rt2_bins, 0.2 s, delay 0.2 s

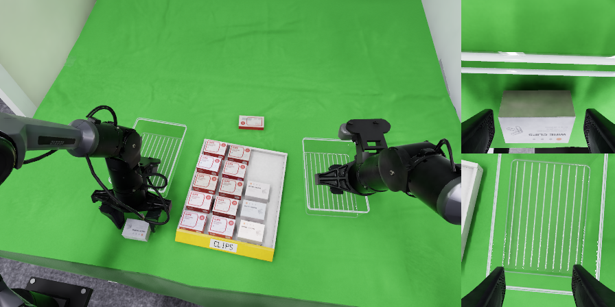R 323 -226 126, 36 9 -93, 20 -98 -2, 50. L 204 199 25, -36 -1 -93, -1 -100 1, 68. Camera 12 -38 689, 51 8 -85, 15 -99 0

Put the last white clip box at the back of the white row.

0 128 128 128 128 128 128 128 128 128 130 128 128 128 144
